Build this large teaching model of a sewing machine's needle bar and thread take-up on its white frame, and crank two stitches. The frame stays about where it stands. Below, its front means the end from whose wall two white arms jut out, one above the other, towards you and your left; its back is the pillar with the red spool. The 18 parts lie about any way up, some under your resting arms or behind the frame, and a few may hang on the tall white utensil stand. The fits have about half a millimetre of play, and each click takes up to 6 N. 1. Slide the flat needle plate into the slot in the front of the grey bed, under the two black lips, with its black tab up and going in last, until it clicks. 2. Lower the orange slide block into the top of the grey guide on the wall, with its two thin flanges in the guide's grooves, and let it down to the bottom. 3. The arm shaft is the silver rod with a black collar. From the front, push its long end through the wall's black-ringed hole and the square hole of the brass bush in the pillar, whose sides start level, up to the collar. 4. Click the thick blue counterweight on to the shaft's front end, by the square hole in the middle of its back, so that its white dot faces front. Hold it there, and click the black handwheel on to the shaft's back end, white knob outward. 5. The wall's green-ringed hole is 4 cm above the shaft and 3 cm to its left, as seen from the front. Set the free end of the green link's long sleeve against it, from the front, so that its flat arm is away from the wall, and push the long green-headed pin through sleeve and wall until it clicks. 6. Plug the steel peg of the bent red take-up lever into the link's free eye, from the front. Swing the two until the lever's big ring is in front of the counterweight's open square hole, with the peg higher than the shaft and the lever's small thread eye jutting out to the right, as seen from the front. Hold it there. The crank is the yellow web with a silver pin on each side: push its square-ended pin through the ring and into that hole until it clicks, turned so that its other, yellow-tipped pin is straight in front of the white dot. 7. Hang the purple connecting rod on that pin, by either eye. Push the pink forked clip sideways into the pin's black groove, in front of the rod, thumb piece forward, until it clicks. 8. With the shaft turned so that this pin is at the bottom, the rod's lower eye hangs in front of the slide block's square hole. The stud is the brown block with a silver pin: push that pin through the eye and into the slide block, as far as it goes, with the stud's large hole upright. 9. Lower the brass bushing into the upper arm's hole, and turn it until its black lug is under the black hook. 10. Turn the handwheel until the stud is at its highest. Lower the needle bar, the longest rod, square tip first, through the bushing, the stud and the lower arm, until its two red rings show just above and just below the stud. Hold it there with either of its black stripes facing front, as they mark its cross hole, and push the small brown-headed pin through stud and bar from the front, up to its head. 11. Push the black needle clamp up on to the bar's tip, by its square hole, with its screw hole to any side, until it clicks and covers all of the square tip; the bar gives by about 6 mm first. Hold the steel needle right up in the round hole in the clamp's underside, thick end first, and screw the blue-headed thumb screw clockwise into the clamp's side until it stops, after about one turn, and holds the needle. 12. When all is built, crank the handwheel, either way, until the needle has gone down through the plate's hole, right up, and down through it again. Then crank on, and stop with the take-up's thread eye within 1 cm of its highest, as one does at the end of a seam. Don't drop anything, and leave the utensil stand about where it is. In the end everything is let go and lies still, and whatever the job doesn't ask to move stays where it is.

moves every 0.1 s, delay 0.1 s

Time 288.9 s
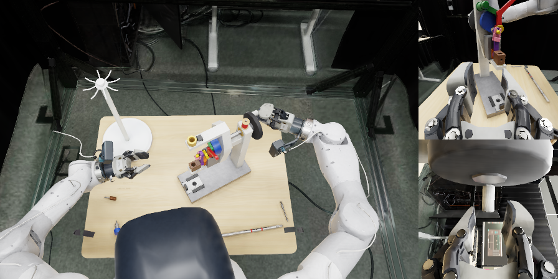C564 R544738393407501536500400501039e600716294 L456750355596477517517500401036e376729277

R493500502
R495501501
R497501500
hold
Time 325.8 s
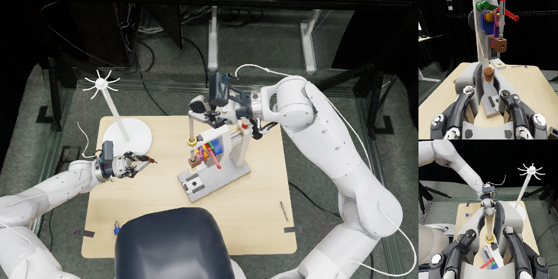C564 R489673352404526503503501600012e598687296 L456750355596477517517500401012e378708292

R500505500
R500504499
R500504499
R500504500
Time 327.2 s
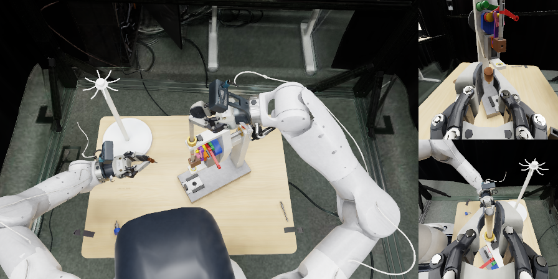C564 R489678352404526503503501600012e599691296 L456750355596477517517500401012e378708292

R499514500
R499517500e501515501
R500519499e502517501
R500517499
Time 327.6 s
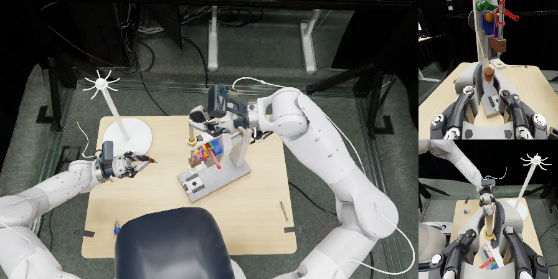C564 R489685352404527503503500600012e600695296 L456750355596477517517500401012e378708292

R500509500
R500508500
R500509500
R500511500
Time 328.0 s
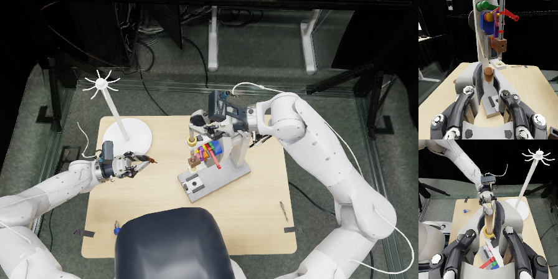C564 R489689352404526503503501600012e600698295 L456750355596477517517500401012e378708292

R500507499
R500506499
R500506500
R500506500
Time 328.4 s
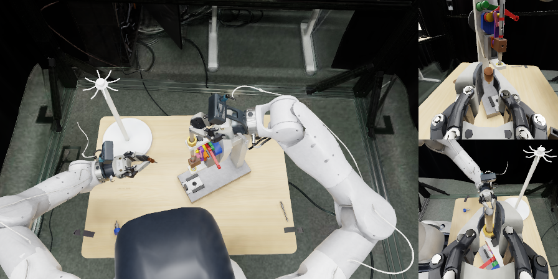C564 R489692352404526503503501600012e601700295 L456750355596477517517500401012e378708292

R500505500e499509501
R500506500e499509501
R500505500
hold
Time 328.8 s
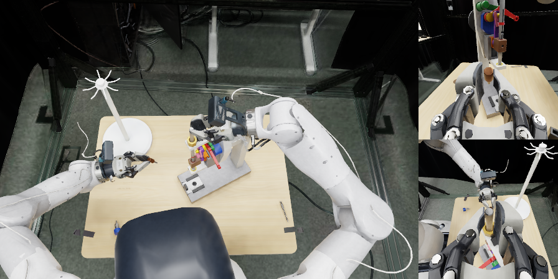C564 R489694352404526503503501600012e601702295 L456750355596477517517500401012e378708292

hold
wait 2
R500506500
R500511500
R500513500
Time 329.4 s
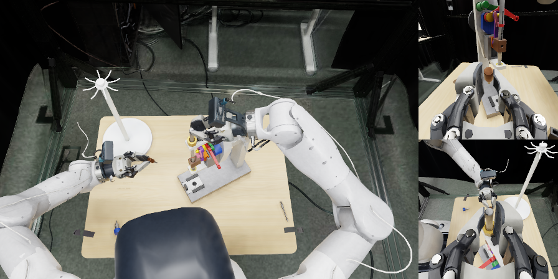C564 R489696352403526503503500600012e601702295 L456750355596477517517500401012e378708292

R500508500
R500506500
R500507500
R500508500
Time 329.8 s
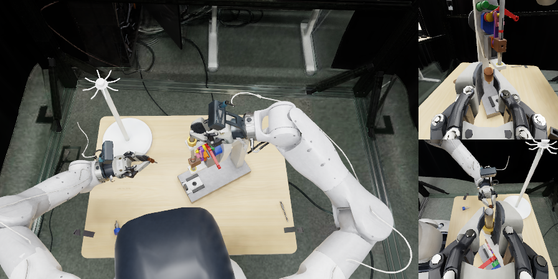C564 R489699352403526503503500600012e601704294 L456750355596477517517500401012e378708292

R500508500
R500508500e499509500
R500508500e499509501
R500505500
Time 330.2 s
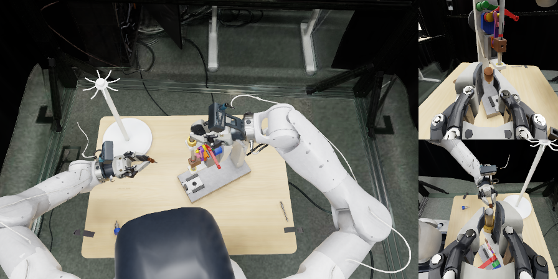C564 R489701352403526503503501600012e602706294 L456750355596477517517500401012e378708292

R500503500
hold
hold
L502501498505503504490
L504501497510505508490
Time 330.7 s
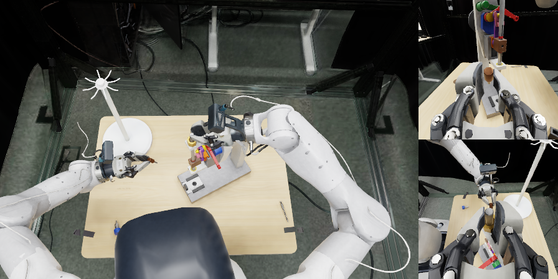C564 R489702352403526503503501600012e601707294 L456750355596478515516501401012e378708292

L505502495515509513490
L504504493519512518490
L503503493520513520490e498487501
L502502493520513520490e497486500
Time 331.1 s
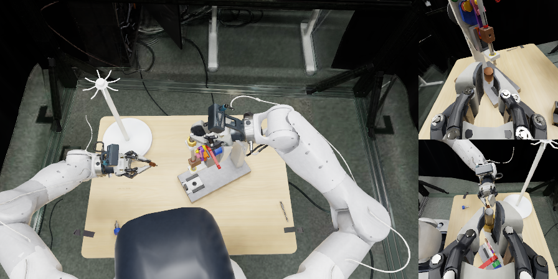C564 R489702352403526503503501600012e601707294 L457753351600497498499525403012e379704294

L502499494520514517490
L503500493519516517490
L503501492518518518490
L502501492518518518490
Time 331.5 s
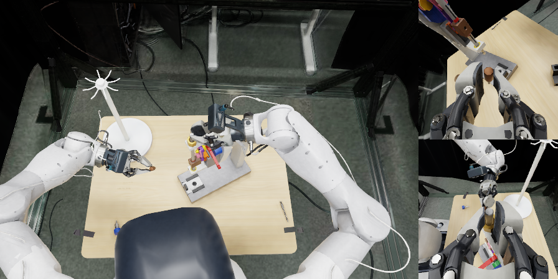C564 R489702352403526503503501600012e601707294 L458755348594526480469547417012e380697296

L502499492518519516490
L502500491517521515490
L502500491517522514490
L503499492517522514490
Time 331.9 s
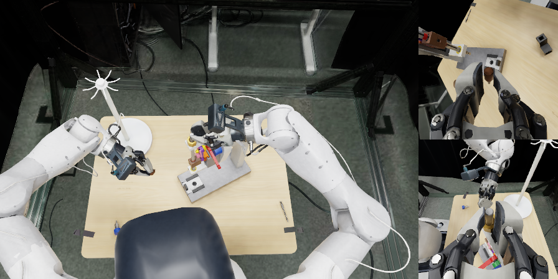C564 R489702352403526503503501600012e601707294 L458756344577553465437554444012e384688299

L503498492517523513490
L504497493517524511490e513482506
L503498493517524510490e512483505
L506496494517524508490
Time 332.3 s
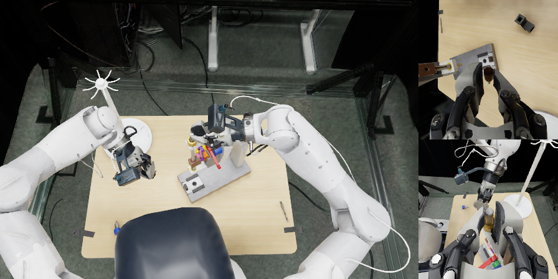C564 R489702352404526503503501600012e601707294 L459756340550577460414549487012e390679302

L506495495518525507490
L506496495518525506490
L507496496519524505490
L508495496519524504490
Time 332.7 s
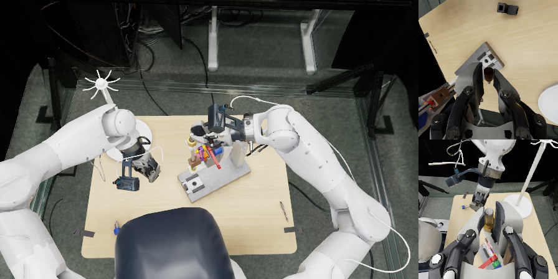C564 R489702352404526503503501600012e601707294 L461755339532589467412541525012e393672303

L510494497520524502490
L512494499521524501490
L515493501521523500490
L518492503522522499490
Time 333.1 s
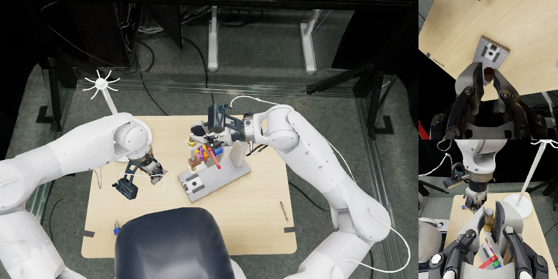C564 R489702352404526503503501600012e601707294 L465754339521597488429523567012e394665300

L522493507522520499490
L526493509522519499490
L525495509515513500490
L523497508508508501490
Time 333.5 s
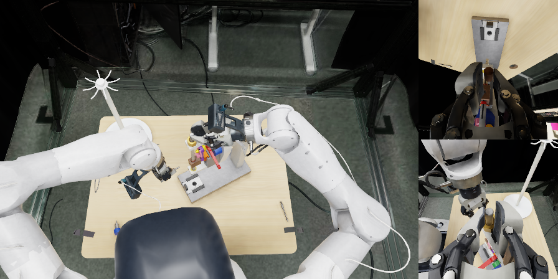C564 R489702352404526503503501600012e601707294 L473752342522597509447504585012e395662299

L513499507504503500490
L505500503
hold
hold
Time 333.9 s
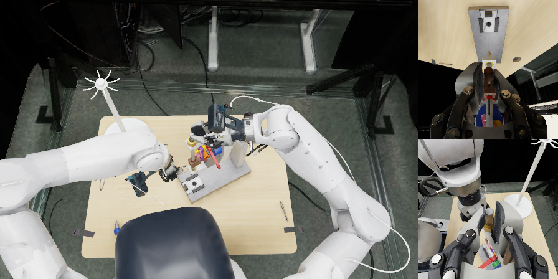C564 R489702352404526503503501600012e601707294 L477751344523596513451500587012e399661301

hold
L502500501
L504501502
L506500503
L507500504
L506500503
L505500502e509494501
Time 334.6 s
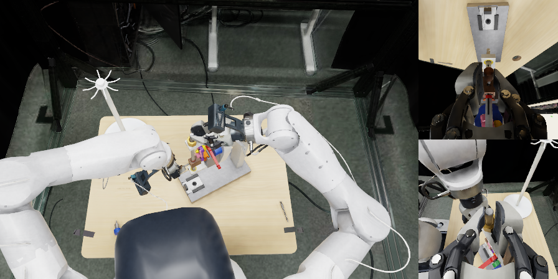C564 R489702352404526503503501600012e601707294 L479752345523596514451499587012e401661302

L505500501e509494501
L503499503
L503500503
L504500503
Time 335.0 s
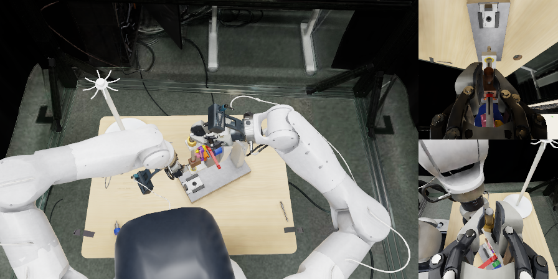C564 R489702352404526503503501600012e601707294 L481752346523596514451500587012e403660302

L504500502
L503500502
L502500501
hold
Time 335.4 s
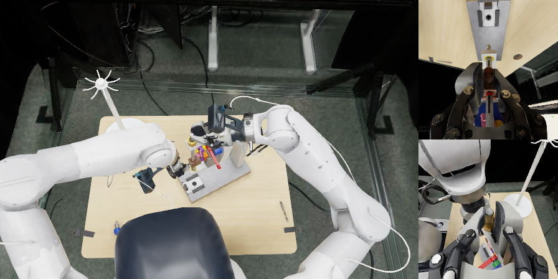C564 R489702352404526503503501600012e601707294 L482751347523596513451499587012e405660303

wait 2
L500500500500500500514
L500500500500500500512
L500500500500500500510
hold
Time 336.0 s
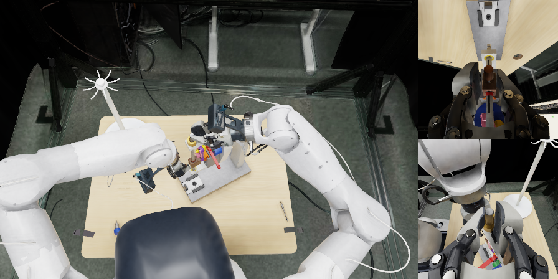C564 R489702352404526503503501600012e601707294 L482751347523596514451499587023e405660303

hold
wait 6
L499495499
L498490499
L496481498499499497500
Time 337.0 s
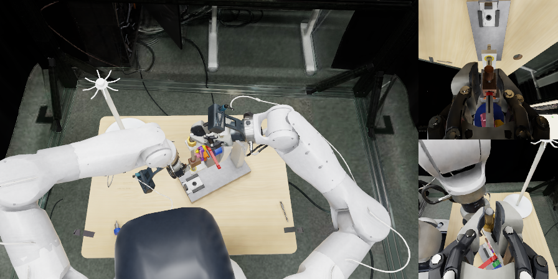C564 R489702352404526503503501600012e601707294 L482750346523597513451500587023e403660302

L495476497498498494500
L494482495494495485500
L493491492490492477500
L491503491488490474495
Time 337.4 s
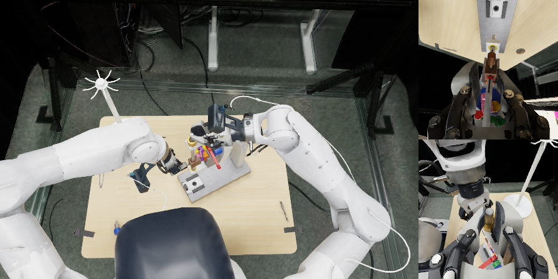C564 R489702352404526503503501600012e601707294 L480743345537593508447513584023e395661298

L492508491488490474495
L493512491488490474489
L493515491488490474491
L494517491487490474491e474540485
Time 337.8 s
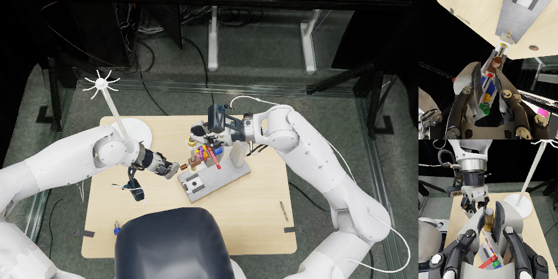C564 R489702352404526503503501600012e601707294 L478746342572570502449551570012e379675292

L495518493487490474495e480540487
L499516497487490474491
L502516499487490474495
L507513503490492480500
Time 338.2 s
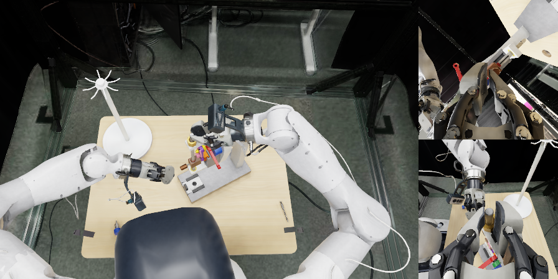C564 R489702352404526503503501600012e601707294 L478750340591542502464576554000e373687288

L511511505492494485500
L509504504496497492500
L502503501
hold
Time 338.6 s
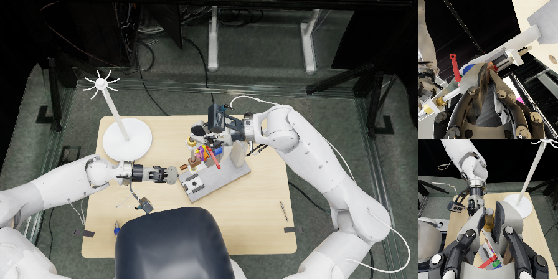C564 R489702352404526503503501600012e601707294 L481753341596526505474586545000e374695290

hold
L501499501
L502499502
L504500503
L506500504
L506500504
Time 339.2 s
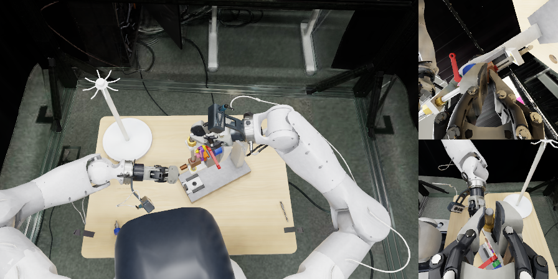C564 R489702352404526503503501600012e601707294 L482753342596526505474586545000e375695291

L506499503
L504500503
L505499503
L505500503
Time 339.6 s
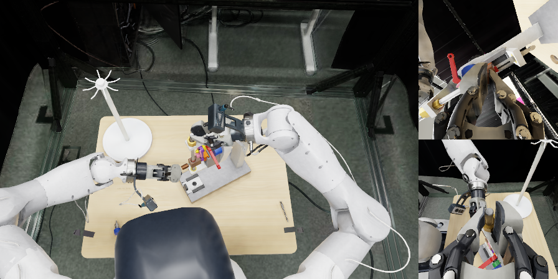C564 R489702352404526503503501600012e601707294 L484753343596526505474586545000e376695293

L505499503
L505498503
L504498503
L504498502
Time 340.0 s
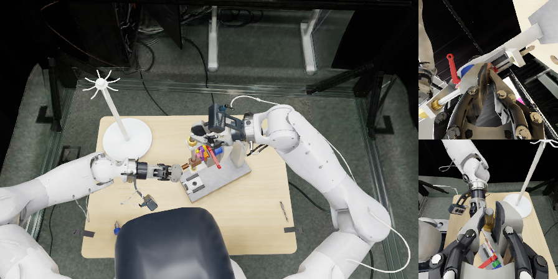C564 R490702352404526503503501600012e601707294 L484754343596526505474586545000e376695293

L504498502
L504498502
L504498502
L504498502
L504498502
L504498502
L504498502
L504498502
L504498502
L504498502
R499500500500499500514 L498498500
R499500500500499500512 L493497498
R507498500500500500509 L489497497
R515498503 L489497496
R517498504 L491499496
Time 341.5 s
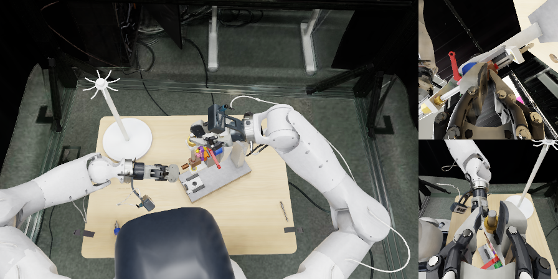C564 R490701351403525501501501600022e602707294 L481753343596526506474586544000e375695291

R511500504 L495499497
R510501505 L495500498
R510501504 L495499497
R511500505 L495500498
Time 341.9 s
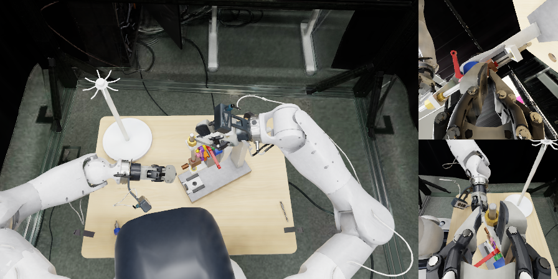C564 R493700350403526501501501600022e603706292 L479752342596526506474586544000e373694289

R510500504e502506497 L496499498
R510501504e502507497 L496500498
R509502504 L495499497
R508502504 L496500497
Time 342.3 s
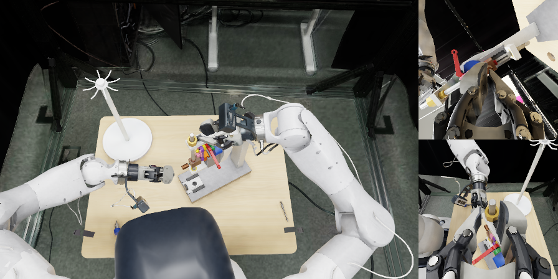C564 R496699350403526501501500600022e604707292 L477752341596526506474586544000e372694288

R506503504 L498500499
R505503504
R504503504
R504503504
R504503504
R504503504
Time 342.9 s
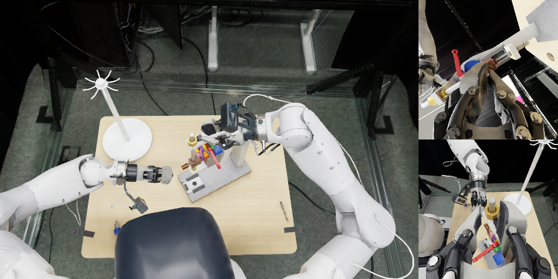C564 R497699351403526501502500600022e604708291 L476752341596526506474586544000e372694288

R502502503
R501502501
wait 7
L506500502502491495500
L512499505505482490500
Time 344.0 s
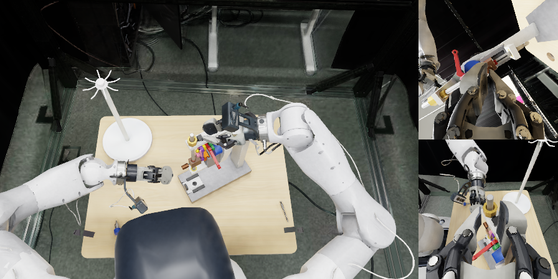C564 R498700351403526502502501600022e604708291 L477752343597523512474585545000e372695287

L515501501503485491500
L516501502502490493500
L510500503501495497500
L504501499
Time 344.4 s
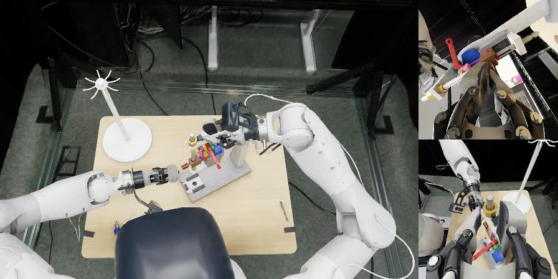C564 R498700351403526502502501600022e604708291 L482752344595514528475586545000e371699286

hold
hold
hold
hold
L503500502
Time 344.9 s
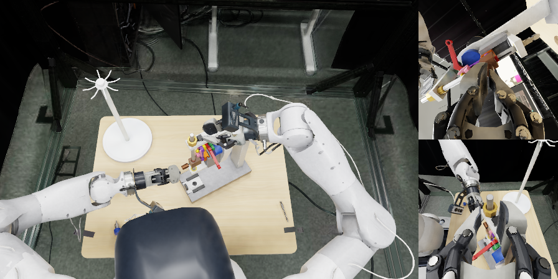C564 R498700351403526502502501600022e604708291 L482752344595514528475586544000e372699287

L505500503
L506500503
L505500504
L505500504
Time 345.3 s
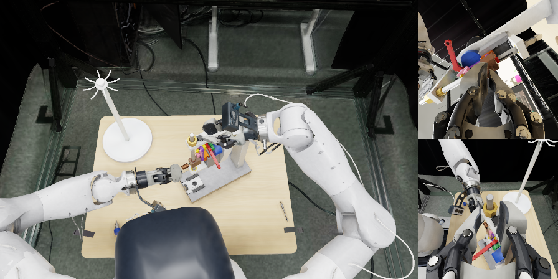C564 R498700351403526502502501600022e604708291 L484752345595514528475586544000e372699288

L505500504
L504500504
L503499503
L503499503
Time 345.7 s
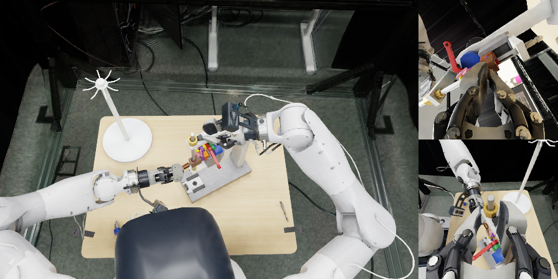C564 R498700351404526502502501600022e604708291 L485752345595514527475586544000e373700288

L502499503
L502499503
L502499503
L502499503
L502499503
L502499502
L502499502
L502498503
L502498503
L502498502
L502498502
L495498499
L490498497
L487498495
L492500496
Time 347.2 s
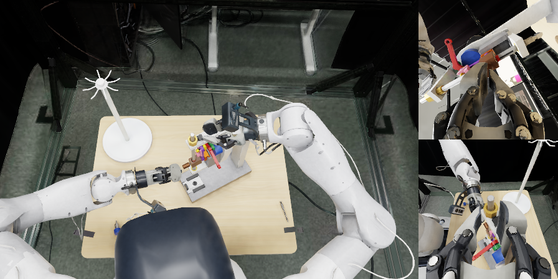C564 R498700351404526502502501600022e604708291 L483752345595513528475586544000e372699287

L494500497
L494500496
L493500496
L494500496
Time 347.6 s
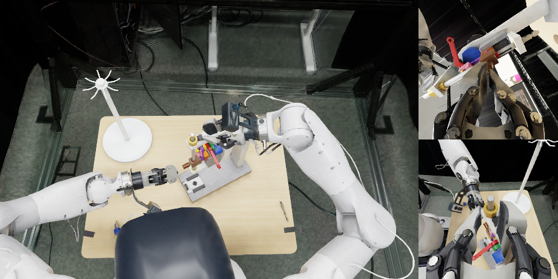C564 R498700351404526502502501600022e604708291 L480752343595513528475586544000e370699285

L495500497
L495500497
L494500497
L496501497
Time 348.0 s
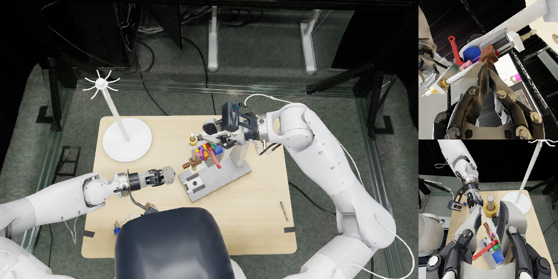C564 R498700351404526502502501600022e604708291 L478751343595513528475586544000e369698283

L499501499
hold
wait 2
L504498505503491495500
L508496511506481490500
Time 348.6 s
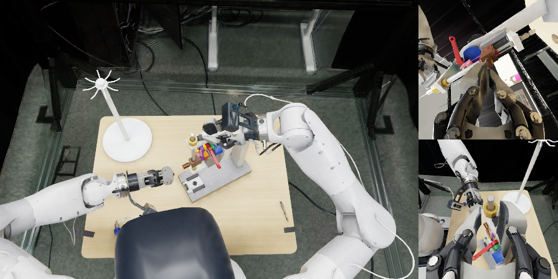C564 R498700351404526502502501600022e604708291 L477751343594512531474586545000e369699283

L514500506504485491500
L516501505502491494500
L510500504501495497500
L504500500
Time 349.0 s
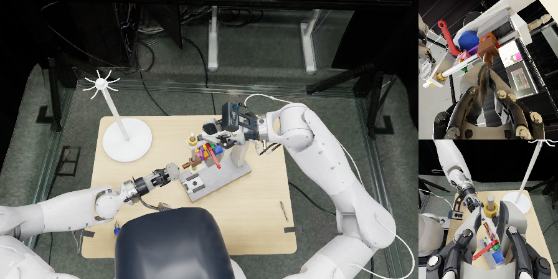C564 R498700351404526502502501600022e604708291 L482750347587500549475586545000e371704285

hold
hold
L503500501
L505500502
L505500503
